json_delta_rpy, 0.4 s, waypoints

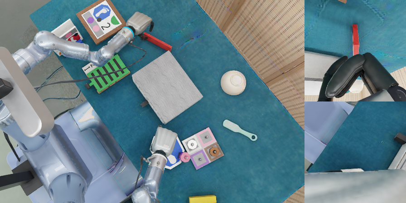R 333 -139 132, -32 37 -87, 83 56 -6, 41, tips -23 87 123, -41 119 147, -39 76 93, -50 75 74, -64 75 60. L 580 267 71, 27 -45 -85, 90 44 6, 29, tips 11 94 121, 34 115 149, 30 71 85, 43 79 70, 57 75 56. Camera 304 -154 1217, 10 14 -99, 82 -58 0

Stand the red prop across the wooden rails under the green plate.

{"right": {"grip": 0.38, "thumb": {"thumb_x": -0.1, "thumb_y": -0.1, "thumb_z": 0.2}, "index": {"index_x": 0.0, "index_y": 0.2, "index_z": 0.0}, "middle": {"middle_x": 0.0, "middle_y": 0.0, "middle_z": -0.1}}, "left": {"position": {"x": 2.8, "y": -5.0, "z": -25.8}, "rotation": {"roll": -0.2, "pitch": 0.0, "yaw": 0.0}, "grip": 0.34, "thumb": {"thumb_x": 0.0, "thumb_y": 0.1, "thumb_z": -0.2}, "index": {"index_x": 0.0, "index_y": -0.2, "index_z": -0.1}}}
